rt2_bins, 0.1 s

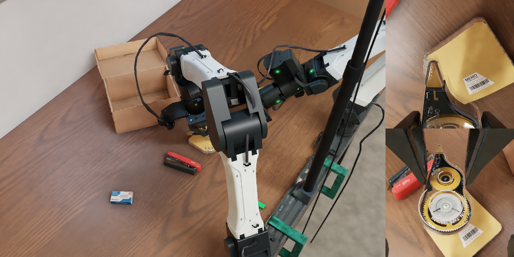R 238 -36 109, 55 67 -51, 77 -64 -1, 75. L 288 26 89, -14 -15 -98, 77 -64 -2, 39. Camera -117 601 956, 38 -50 -78, -80 -61 0

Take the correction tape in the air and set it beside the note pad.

0 128 128 128 128 128 128 47 128 128 128 128 128 128 255
